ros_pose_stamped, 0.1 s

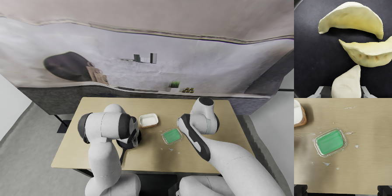R 333 -220 308, 0 0 -100, 0 -100 0, 78. L 384 176 24, 0 -1 -100, 98 20 -1, 24. Camera -63 55 1083, 64 2 -77, 2 -100 -1
right_pose: {position: {x: 0.3334, y: -0.2200, z: 0.3081}, orientation: {x: -1.000, y: -0.001, z: -0.001, w: 0.001}}
right_gripper: {position: 0.0780}
left_pose: {position: {x: 0.3843, y: 0.1757, z: 0.0240}, orientation: {x: 0.631, y: 0.776, z: -0.004, w: 0.001}}
left_gripper: {position: 0.0238}

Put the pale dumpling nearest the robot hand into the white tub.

left_pose: {position: {x: 0.3860, y: 0.1747, z: 0.0689}, orientation: {x: 0.631, y: 0.776, z: -0.004, w: -0.001}}
left_gripper: {position: 0.0194}
